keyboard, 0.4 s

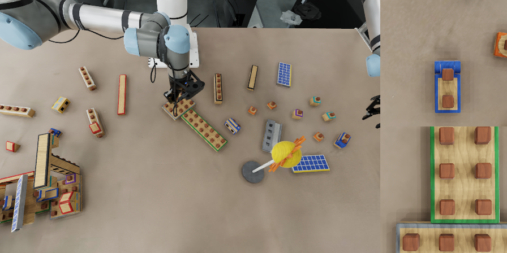R -15 643 440, 0 100 0, -73 0 -68, 53. L 733 564 311, 0 100 0, -72 0 69, 50. Camera 697, 5 90 43, 100 -5 0

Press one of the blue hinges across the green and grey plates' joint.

R> r3 x1 L> x1
